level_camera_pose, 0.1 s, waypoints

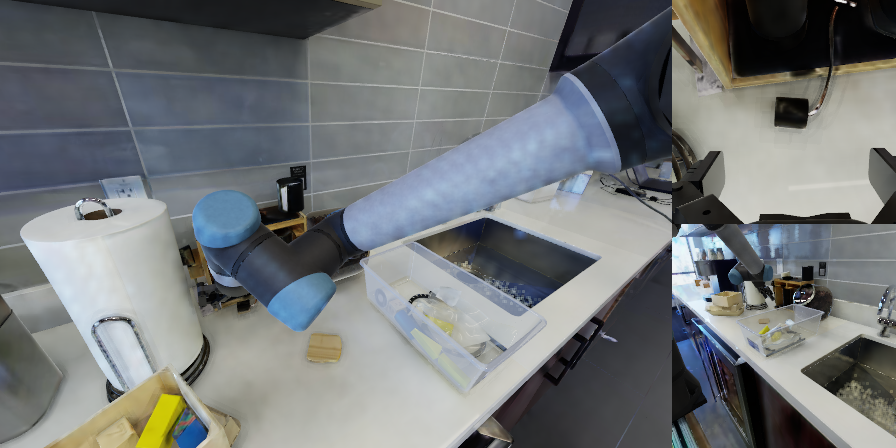R -191 380 402, -21 87 44, 90 0 43, 85. Camera 636, 1 45 89, 100 -2 0
R452595350479587544590500543085

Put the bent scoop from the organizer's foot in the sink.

R448611358486591540595500533085
